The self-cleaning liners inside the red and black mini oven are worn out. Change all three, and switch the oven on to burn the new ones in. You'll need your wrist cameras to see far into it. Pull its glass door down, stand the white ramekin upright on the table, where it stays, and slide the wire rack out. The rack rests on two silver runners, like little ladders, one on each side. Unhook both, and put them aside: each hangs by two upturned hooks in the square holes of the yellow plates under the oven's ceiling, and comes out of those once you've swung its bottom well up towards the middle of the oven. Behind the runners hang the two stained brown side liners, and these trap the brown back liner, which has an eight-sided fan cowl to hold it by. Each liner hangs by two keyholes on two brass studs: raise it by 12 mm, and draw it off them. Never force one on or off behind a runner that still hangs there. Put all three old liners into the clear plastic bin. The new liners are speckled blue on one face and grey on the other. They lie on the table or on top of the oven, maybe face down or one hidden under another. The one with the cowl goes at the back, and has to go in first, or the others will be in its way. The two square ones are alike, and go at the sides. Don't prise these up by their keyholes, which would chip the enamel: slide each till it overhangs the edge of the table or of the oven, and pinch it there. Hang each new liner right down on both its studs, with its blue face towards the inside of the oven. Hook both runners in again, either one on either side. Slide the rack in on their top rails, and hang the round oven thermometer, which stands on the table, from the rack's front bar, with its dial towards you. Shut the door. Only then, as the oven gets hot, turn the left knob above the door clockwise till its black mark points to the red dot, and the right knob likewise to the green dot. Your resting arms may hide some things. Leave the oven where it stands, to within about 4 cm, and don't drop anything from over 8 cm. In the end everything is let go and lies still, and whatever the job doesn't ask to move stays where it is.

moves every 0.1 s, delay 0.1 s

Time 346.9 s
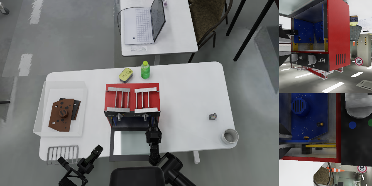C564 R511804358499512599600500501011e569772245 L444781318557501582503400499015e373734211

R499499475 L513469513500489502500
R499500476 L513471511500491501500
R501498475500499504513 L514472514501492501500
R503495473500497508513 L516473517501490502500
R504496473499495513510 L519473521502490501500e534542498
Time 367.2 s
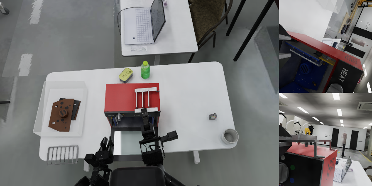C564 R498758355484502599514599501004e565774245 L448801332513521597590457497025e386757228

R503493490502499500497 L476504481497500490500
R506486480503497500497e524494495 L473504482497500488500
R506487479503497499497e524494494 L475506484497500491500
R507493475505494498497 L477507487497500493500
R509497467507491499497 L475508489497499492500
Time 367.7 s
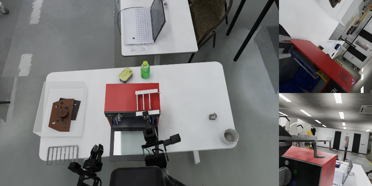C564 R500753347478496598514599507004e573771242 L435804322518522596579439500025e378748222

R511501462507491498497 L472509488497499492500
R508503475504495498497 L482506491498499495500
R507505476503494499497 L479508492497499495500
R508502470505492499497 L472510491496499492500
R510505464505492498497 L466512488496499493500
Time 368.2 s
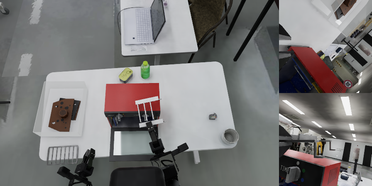C564 R504753334467487593514597518004e587765236 L424808318519524595571429504025e374742221

R507505477503495499497e519484485 L480507492498499496500
R505514482500497499497e511489486 L479508492497499496500
R505518479500497499497 L472510491496499492500
R505524475500497499497 L467512489496499492500
R504517483 L480507493498500496500
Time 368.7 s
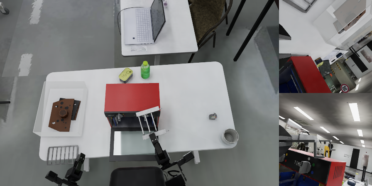C564 R507758323458483589513596524004e597757229 L411813313521527594560421509025e370735222

R502521487498499499497 L479508492497499496500
R501526485498499499497 L472510491496499492500
R500535481496498499497 L466512489496499492500
R501522488 L478507494498500496500e497491499
R497520495498499499497 L479508493497499496500
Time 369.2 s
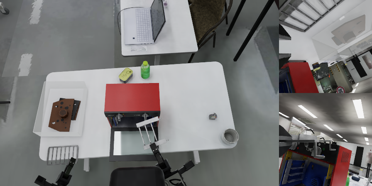C564 R508772315455488589514597521004e598755225 L398818308523529593550415515025e366728223

R493524498498499499497 L472510490496498493500
R489531499497498499497 L465513488496499492500
R493517500 L478507494498500496500
R490516506498499500497e488510500 L478508494497499496500
R484521511497499500497e483514502 L473510491496499493500
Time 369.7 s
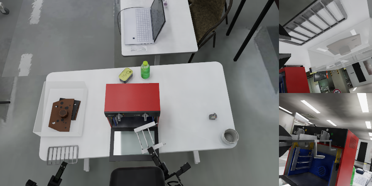C564 R504783314453492588515597517004e595757225 L387823303525531592539410520025e365725224

R482526515497499499497 L464513490496499493500
R488514511 L477507494498499496500
R488507517499503500497 L490501500
R484508526498506500497 L500499502
R483505528498506500497
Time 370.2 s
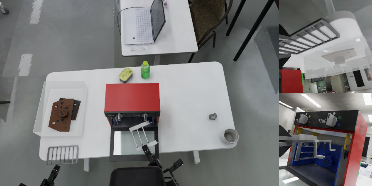C564 R496794322454499589518598511004e585765227 L378827299526532591531408524025e365725224

R485497530499508501497
R487492534499510500497
R486490537499511501497
R492490526501508501497e471511509
R494490526501507500497
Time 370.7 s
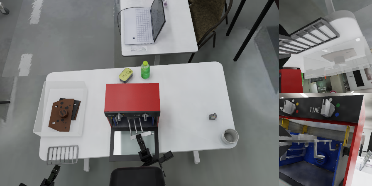C564 R489793336468502595519598505004e569772233 L378827300526532591531408524025e365725224

R496493532500507498497
R496489537501508499497
R498490526502506499497
R498491521501504499497
R500493520501503499497e495501521
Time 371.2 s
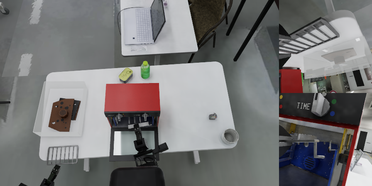C564 R487792348477504597523597501004e559775239 L378827300526532591531408524025e365725224

R501491520502503499497e497500523
R499492516502502498497
R499494513
R499494510501502499497
R500495509
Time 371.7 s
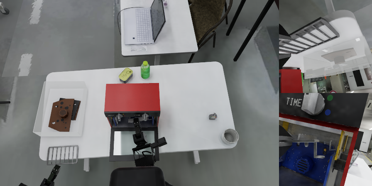C564 R487790355481504598526597501004e556775246 L378827300526532591531408524025e365725224

R501494509e501498515
R501495510501502500497e502498517
R500494510
R499495506
R499496502
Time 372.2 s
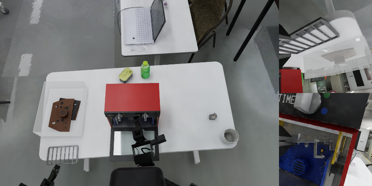C564 R488789359483504598526597501004e555775251 L378827300526532591531408524025e365725224

R499497501
R499497500
R500498500
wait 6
R503499501
R506499501
R508499502500501499497
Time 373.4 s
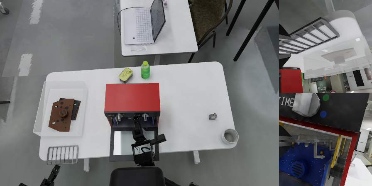C564 R488788359483503599526597501004e556774251 L378827300526532591531408524025e365725224

R507500502
R507500501e509498507
R509499501500500498497e512497508
R507499501
R508499500500500498497
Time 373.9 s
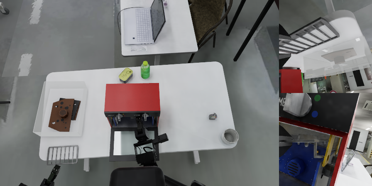C564 R492787360484503599527596502004e559774253 L378827300526532591531408524025e365725224

R507501499500500498497
R506501500
R504504500500500493497
R503507500499500488497e507497510
R502507500499500489497e506496511
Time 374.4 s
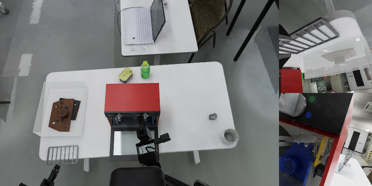C564 R494788359484504599534594501004e562773254 L378827300526532591531408524025e365725224

R503506501500500489497
R503507501500500488497
R502506501500500489497
R503506501500500489497
R503507501500500488497
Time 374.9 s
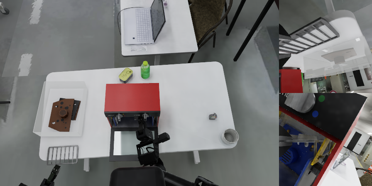C564 R495792359486508599553585501004e564772258 L378827300526532591531408524025e365725224

R503506501500500490497
R503505501500500490497
R504506501499500488497
R503506501500500490497
R504505501500499490497
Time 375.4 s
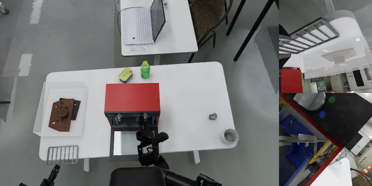C564 R497795360488510599568574501004e566771260 L378827300526532591531408524025e365725224

R504506500499500489497
R505504501500500490497
R504505501500500490497
R505506500500500489497
R505505500500500491497
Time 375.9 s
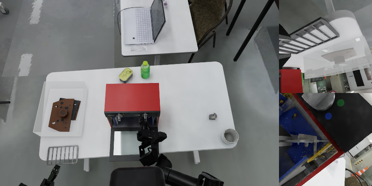C564 R498797359490512599579562501004e568770262 L378827300526532591531408524025e365725224

R505505501500500491497
R506506501499500489497
R506506501499500490497
R506505501500500490497
R506506500500500489497
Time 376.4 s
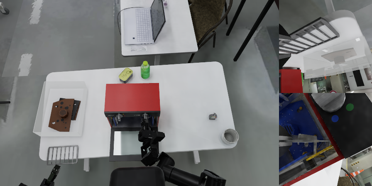C564 R500799359491513599589546501004e571768264 L378827300526532591531408524025e365725224

R507506500500500489497
R507506501499500489497
R507506501499501488497
R508504501500501488497
R506504500500500491497
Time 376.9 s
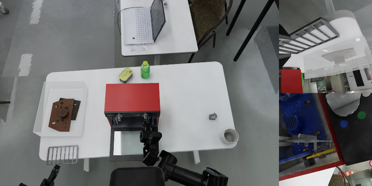C564 R503802359494515599596529501004e573767266 L378827300526532591531408524025e365725224

R506504501500500491497
R507505500499500489497
R508505501499501488497
R506504500500501491497e503499499
R503502500500500496514e501501497
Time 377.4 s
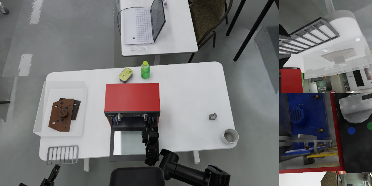C564 R506804360497515599599511501004e575765268 L378827300526532591531408524025e365725224

R502502499500500499508
R501502499500500500505
R502503499
R502502500
R502502500
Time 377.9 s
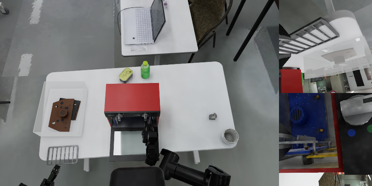C564 R506804360497515599599510501011e575765267 L378827300526532591531408524025e365725224

R502502499
R501502499
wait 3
R500500490 L500506500504499494500
R500500480 L500511501509498487500
R498499468 L499514501511497485500
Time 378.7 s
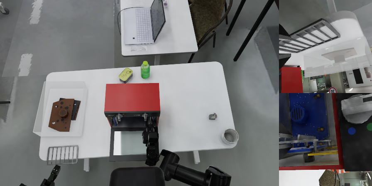C564 R506804356498515599600510501011e577765265 L378829299528524593523404518025e368731223

R498498463499499501500 L499514503512497486500
R499499475 L499509503507498491500
R505497478500497508513 L500509506507498491500
R509491474501495515512 L500509508509498489500
R513494471499494517509 L505511517506497492500
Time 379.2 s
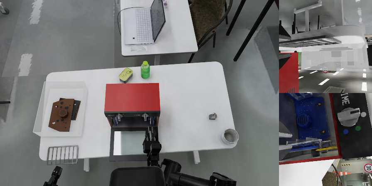C564 R508801343492514599598521505021e583764259 L379834300527503596502400502025e378748223

R514495475499494517500 L507507527503498497500
R514493478500494518500e519492476 L506502525
R514494477500493518500e518492476 L505500519
R515494477499494518500 L503500509500501500475
R515494479499494518500 L502500503500501500475
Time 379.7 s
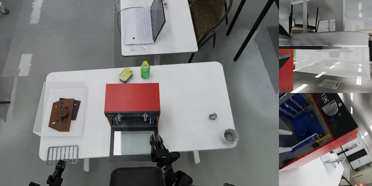C564 R514797333476510597584552516023e593760249 L381836310526499597500400499015e384755228

R512494480498494517500 L501500500500500500485
R511495481496494517500
R509494483495493517500
R508494485495493517500
R507494489495494514500 L500486498
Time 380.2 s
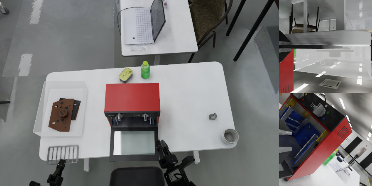C564 R519794325462507592561577520023e601754245 L381836311526499597499400499005e382753228

R505495491495495511500 L500471499
R504496492496495510500 L499461499
R502498495497497506500 L501475498
R503498494496497507500 L510478499e489482488
R503496492495495512500 L518474501500501500496e488478488
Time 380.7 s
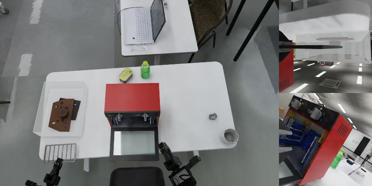C564 R521793322455507589547587517023e607748245 L381824310526500597500400500005e375744223

R504496493496495510500 L517473502
R504496495497496509500 L523481502500502499496
R504495494496496510500 L532486503500503499496
R504495493495496510500 L537485504501503499496
R504496496498497506500 L523490503
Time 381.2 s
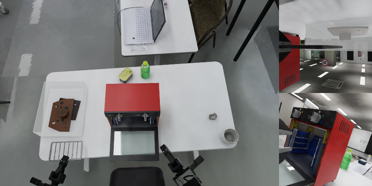C564 R522791318445505584526596511023e612740245 L395815312529500596500400500005e371736219

R503497497498497506500 L522490503501502499496
R503497495496496509500 L528488504501502500496
R504495494496496511500 L537485505501503499496
R504497497498497506500 L524490503
R503497497497497506500 L524490503501502499496
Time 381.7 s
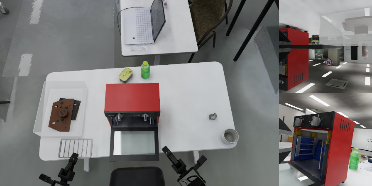C564 R523790315440502580512599507023e615734245 L408810314532500595499400500005e371736218

R504496495496496509500 L530489504
R505495495497495510500 L537485504501503499496e506507492
R504496498498497506500 L524488504
R503498502 L522489504
R500498502 L529488504501502500496
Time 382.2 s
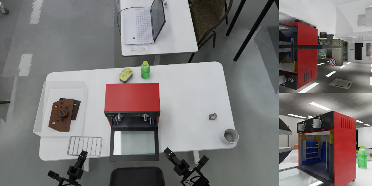C564 R525789313435500576500600501023e617730246 L420806316535501594501400501005e373738216

R500498502 L538484505501503498496
R500498501 L523488505
R500498501 L524488505502501499496
L530488506501502500496
L538485506501503498496
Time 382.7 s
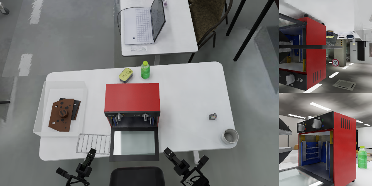C564 R524789313435499576500600501023e617730246 L435802318539501592501400501005e376743215

L523488505
L524490505e512514495
L531491506e517520494
L538488507
L523491506
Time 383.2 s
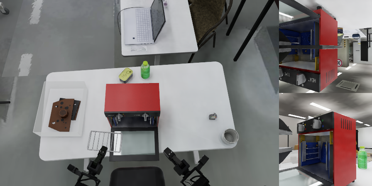C564 R525788313435499576500600501023e617730246 L450799321540501592501400501005e382750214

L524493506
L530495507
L538494507
L523494506
L524495506
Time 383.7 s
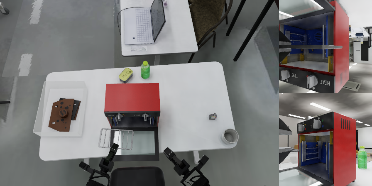C564 R525788313435499576500600501023e617730246 L463798324540500592499400501005e392759215

L530496508
L536495507
L524495506e523514499
L518496509501497499496e524513499
L515497511501495500496
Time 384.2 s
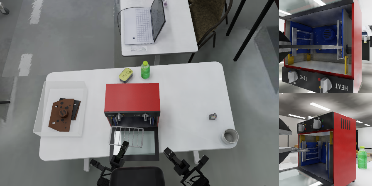C564 R525788313435499576500600501023e617730246 L475798327538501592500400501005e402766216

L516496510501496499496
L513496509501497499496
L510496507
L509496506502498500496
L507496506
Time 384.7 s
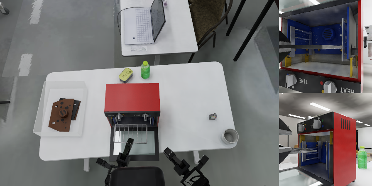C564 R525788313435499576500600501023e617730246 L480798330534500594500400500005e410770217

L508497505501499499496
L507496506501498499496
L507496505
L505496503
L501497502
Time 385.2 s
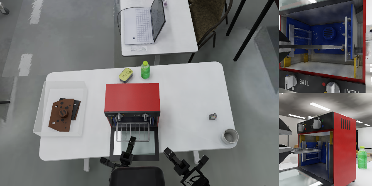C564 R525788313435499576500600501023e617730246 L484798332532500595499400500005e414772218

L500497502
L500497502
L500496502
L501496502
L501497501
L500497501
hold
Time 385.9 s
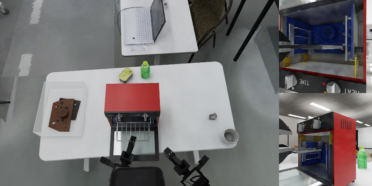C564 R525788313435499576500600501023e617730246 L484797333532499595499400500005e415772218

hold
hold
hold
L501500505
L501499510
L501500518
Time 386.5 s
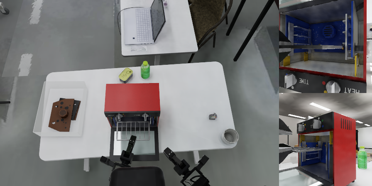C564 R525788313435499576500600501023e617730246 L484796334532499595499400499005e415772220

L501501523
L501500527
L501500529
L501500533
L501500535
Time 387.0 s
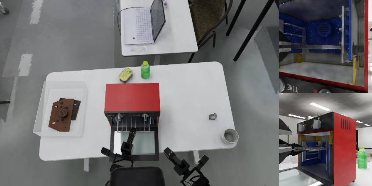C564 R525788313435499576500600501023e617730246 L484797347532499595499400499005e417774228

L500499526
L500500522
L501502519
L501500519
L500500515
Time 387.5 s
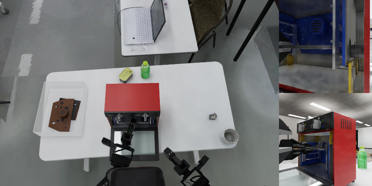C564 R525788313435499576500600501023e617730246 L484797358532499595499400499005e420775237

L500501512
L500502508e498499512
L501502507e497498512
L501502506
L501503507
